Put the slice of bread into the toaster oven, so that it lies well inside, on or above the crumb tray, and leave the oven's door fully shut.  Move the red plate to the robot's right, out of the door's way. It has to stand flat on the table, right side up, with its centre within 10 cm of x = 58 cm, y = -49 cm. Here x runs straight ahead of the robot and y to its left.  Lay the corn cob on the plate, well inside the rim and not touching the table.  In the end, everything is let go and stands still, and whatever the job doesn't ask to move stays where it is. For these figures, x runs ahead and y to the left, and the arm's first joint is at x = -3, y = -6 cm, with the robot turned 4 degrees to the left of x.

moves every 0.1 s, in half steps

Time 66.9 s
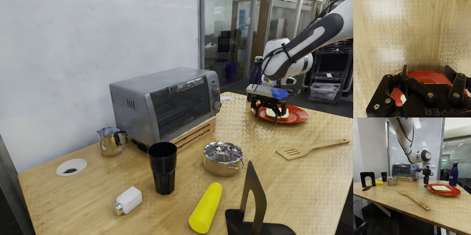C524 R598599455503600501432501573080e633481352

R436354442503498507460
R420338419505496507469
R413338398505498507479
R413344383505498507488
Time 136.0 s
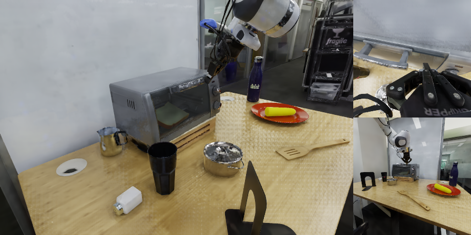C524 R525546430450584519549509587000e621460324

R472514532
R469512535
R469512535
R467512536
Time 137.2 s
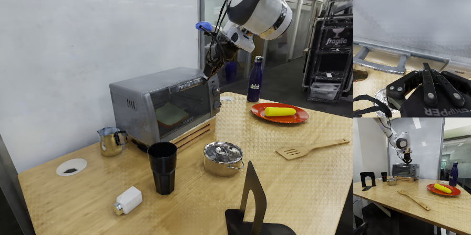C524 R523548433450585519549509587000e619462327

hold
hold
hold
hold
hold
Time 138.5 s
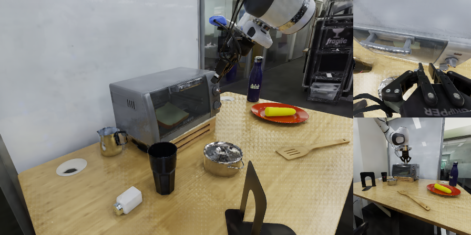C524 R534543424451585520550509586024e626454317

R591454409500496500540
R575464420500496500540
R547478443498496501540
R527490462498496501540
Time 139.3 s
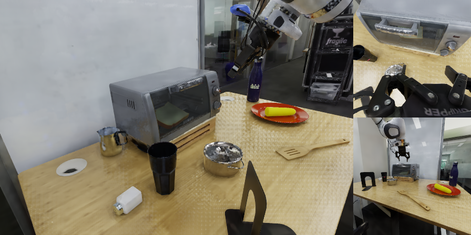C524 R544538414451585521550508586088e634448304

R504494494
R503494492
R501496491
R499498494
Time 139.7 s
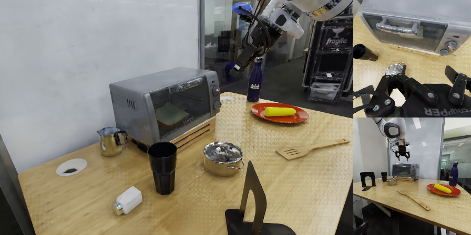C524 R545537413450585520549509587088e635448304

R498500494
hold
hold
hold
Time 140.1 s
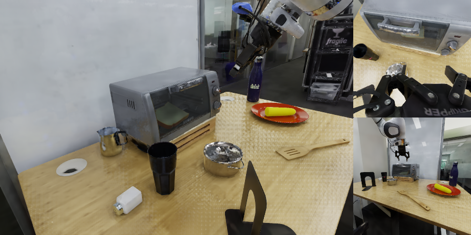C524 R544537412450585519549509587088e635448304

hold
hold
hold
hold
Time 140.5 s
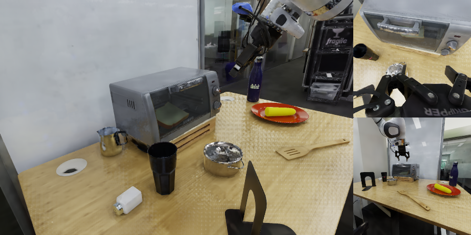C524 R545538412450585519549509587088e635448304

hold
hold
hold
hold
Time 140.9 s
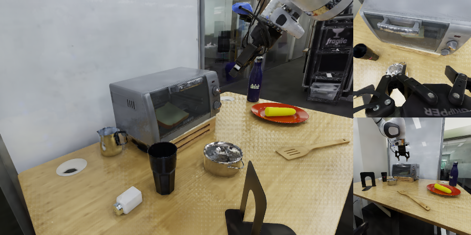C524 R545538412450585519549509587088e635448304

hold
hold
hold
hold
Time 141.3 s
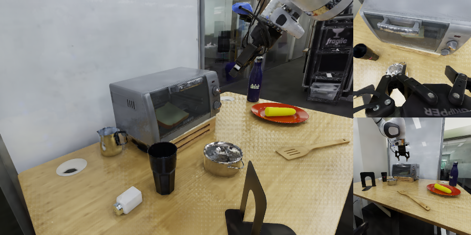C524 R545538412450585519549509587088e635448304

done
